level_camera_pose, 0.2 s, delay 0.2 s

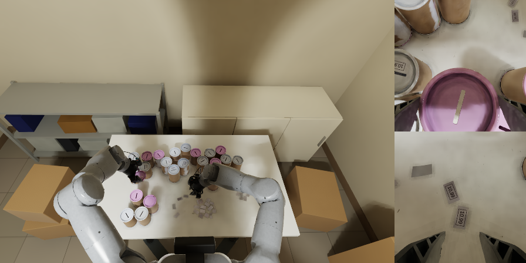R -3 1142 496, -48 88 -1, -4 0 100, 31. L -290 1032 534, 32 94 14, 39 0 -92, 70. Camera 1208, 2 77 64, 100 -3 0
R499786374452588499496500600031 L427758384532594514539500408070

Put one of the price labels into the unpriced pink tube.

R499787374453589500499500600030 L428758384531594513539500408055
